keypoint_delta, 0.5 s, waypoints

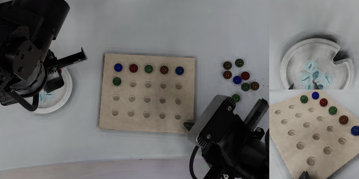R 78 674 152, -70 48 53, 60 -1 80, 0. L -160 651 212, -10 98 16, 93 4 36, 20. Camera 691, -1 95 30, 100 1 0

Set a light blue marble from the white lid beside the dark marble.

R501501499501505499501505499 L500493505508497514500500509
